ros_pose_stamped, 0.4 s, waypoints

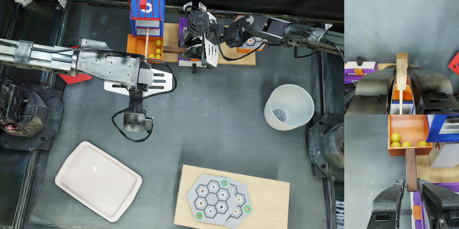R 215 28 115, -6 77 -63, 100 7 -1, 15. L 76 118 181, 28 2 -96, -7 100 0, 13. Camera -225 24 916, 29 2 -96, 10 -99 1
right_pose: {position: {x: 0.2148, y: 0.0278, z: 0.1153}, orientation: {x: -0.617, y: -0.660, z: -0.291, w: 0.316}}
right_gripper: {position: 0.0151}
left_pose: {position: {x: 0.0765, y: 0.1182, z: 0.1807}, orientation: {x: -0.033, y: 0.990, z: 0.005, w: 0.139}}
left_gripper: {position: 0.0132}

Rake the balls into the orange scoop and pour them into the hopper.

right_pose: {position: {x: 0.2146, y: 0.0277, z: 0.1150}, orientation: {x: -0.616, y: -0.660, z: -0.291, w: 0.315}}
right_gripper: {position: 0.0000}
left_pose: {position: {x: 0.1024, y: 0.1204, z: 0.1808}, orientation: {x: -0.031, y: 0.990, z: 0.006, w: 0.137}}
left_gripper: {position: 0.0000}
